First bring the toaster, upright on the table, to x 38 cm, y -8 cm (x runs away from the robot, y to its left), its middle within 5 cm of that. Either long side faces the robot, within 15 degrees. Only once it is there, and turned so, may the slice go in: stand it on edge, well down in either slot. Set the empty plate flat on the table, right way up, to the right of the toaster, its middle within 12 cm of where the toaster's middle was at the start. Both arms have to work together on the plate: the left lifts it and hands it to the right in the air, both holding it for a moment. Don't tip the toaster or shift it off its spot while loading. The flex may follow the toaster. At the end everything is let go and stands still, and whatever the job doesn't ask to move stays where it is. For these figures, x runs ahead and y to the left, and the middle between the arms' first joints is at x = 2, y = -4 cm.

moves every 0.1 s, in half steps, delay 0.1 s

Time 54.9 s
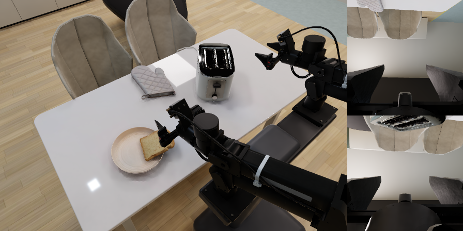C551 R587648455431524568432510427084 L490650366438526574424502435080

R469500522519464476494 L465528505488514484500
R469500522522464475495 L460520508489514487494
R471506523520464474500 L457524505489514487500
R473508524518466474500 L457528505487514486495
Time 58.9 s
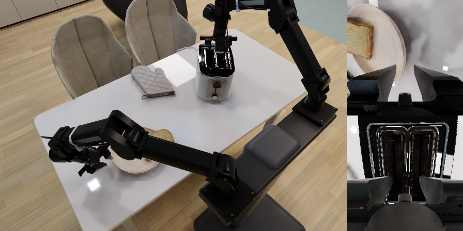C551 R550678494495600504600505498050 L433715362538587532430549449034

R508512492493500494500 L510504501
R508512492493500496500 L510504501
R508512492495500496500 L510504501
R506508493 L508504500
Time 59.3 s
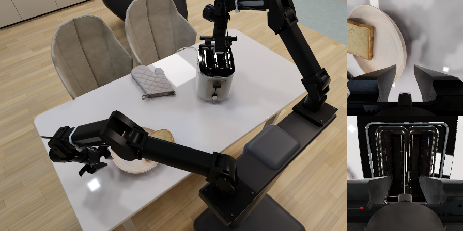C551 R551679494496600503600504499050 L433715362539587531430550449034

R503506497 L504502501
hold
hold
hold
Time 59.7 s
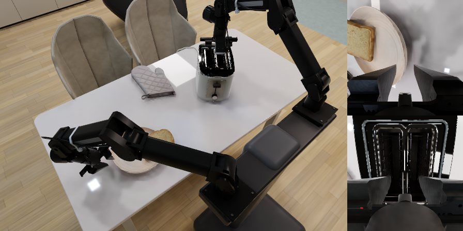C551 R551680493497600502600503499050 L434715362540586531430551449034

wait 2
R500508500 L503508503
R498518499 L507518506
R498532499 L512528510
R498536499 L509530511
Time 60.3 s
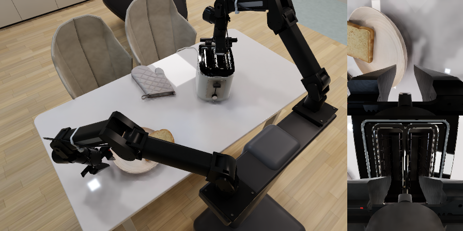C551 R551681493497600502600503499050 L435718362541586531430551450034

R498526501 L504520509
R498520501 L502514509
R498520499 L507516506
R500522500 L507516506
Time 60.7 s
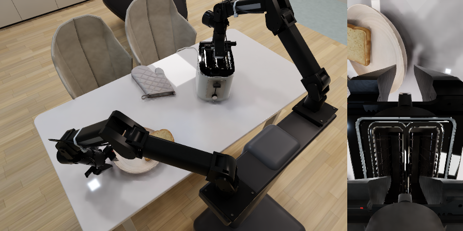C551 R551686493497600502600503499050 L437722364541586531430551450034

R500516500 L500508506
R500514500 L498506506
R500516500 L503510505
R500520500 L507514506
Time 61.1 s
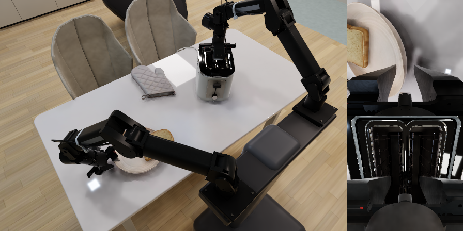C551 R551689493497600502600503499050 L438724364540586531430551450034

R500516500 L505510505
R500510500500502500460 L499504504502498501483
R500504500500502500460 L498500501502498501483
R500504500500500500464 L498500499500498500491
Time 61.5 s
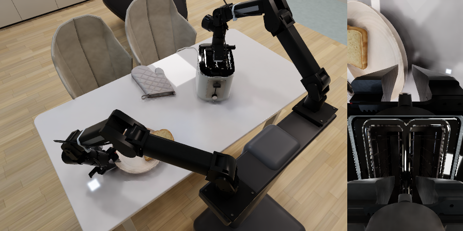C551 R551691493497600502600503498031 L439726365540586531430551450022

R498504499499500502476
R498504499499500502476
R498504499499500502476
hold
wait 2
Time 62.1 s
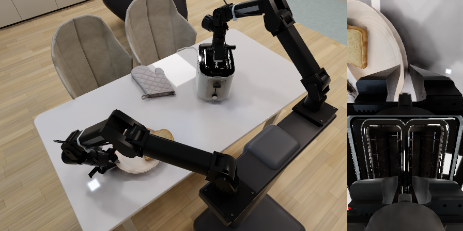C551 R551691493497600502600503498025 L439726365540586531430551449017

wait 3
R499486498
R497468495500502500490
R491454475498512499490 L500500500500500500495
R486440453498522499490 L500500500500500500495
R481442433500532500490 L500500500500500500495
R472446424501534502490
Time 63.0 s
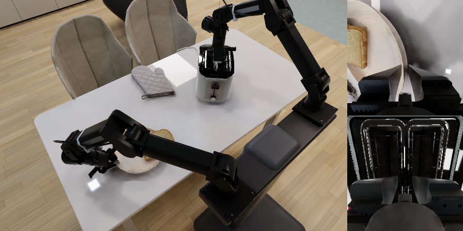C551 R552690486500600499599500487025 L439726365540586531430551449012

R466448430505536505490
R463450440509538507490
R467450447511538505490
R469450446511538505490
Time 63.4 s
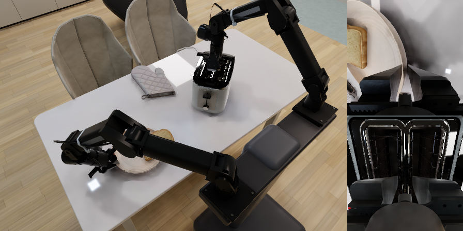C551 R547690470501600497594499466025 L439726365540586532430551449011

R469450446511540505490
R466450445511540505490
R465452447511538505490
R466452449511536505490
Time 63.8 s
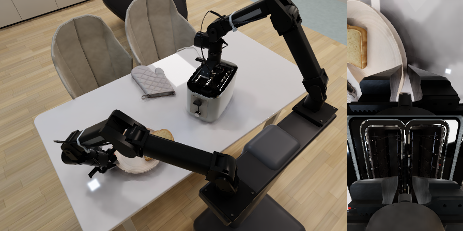C551 R544689456502600498584498446025 L439726365540586532430551449011

R469454454511534505490 L500500500500500500495
R470454458511532505490 L500500500500500500495
R472458467510530507490 L500500500500500500493
R473462472510526507490 L500500500500500500493
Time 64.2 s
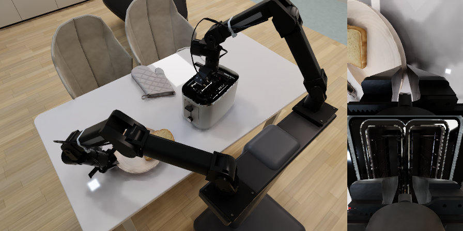C551 R541689446502600499574497433025 L439726365540586531430551449008

R475470478510522507490 L500500500500500500493
R476476483509518507490
R481474495509510507490
R483478501509506505490
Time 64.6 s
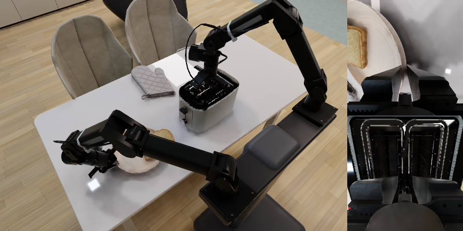C551 R539690440502600500565499424025 L439726365540586531430551449007

R486484504509504505490
R484488504509506505490
R486490504507506504490
R486494504507506506490
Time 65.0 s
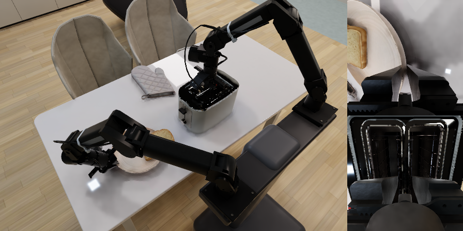C551 R539690440502600501564500423025 L439726365540586531430551449007

R485500502505504505490
R483506501505504505490
R483506501505504505490
R483506501505504505490
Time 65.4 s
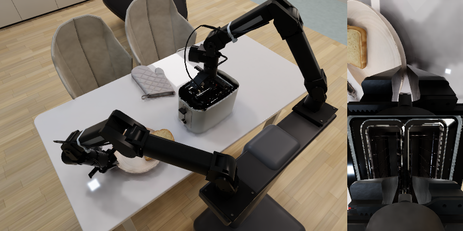C551 R539690440502600502563500423025 L439726365540586531430551449007

R483506501505504505490
R483506501505504505522
R483504501505504505522
R485504502505502504518
R498488506
R502488507
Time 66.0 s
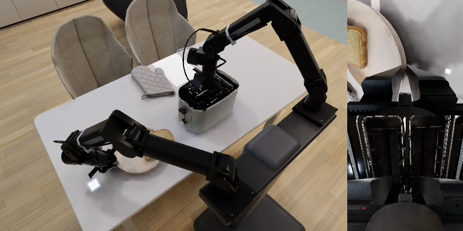C551 R536693439499600502562502421045 L439726365540586531430551449007

R503490505
R501492504
R499496502
hold
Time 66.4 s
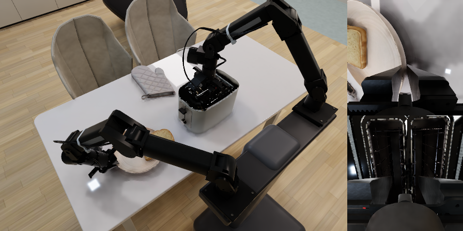C551 R536692440500600504562503421045 L439726365540586531430551449007

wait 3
R502484499 L503484505
R503466497 L504470507
R504446493499498504500 L507448512
R505436491501496504500 L510432517
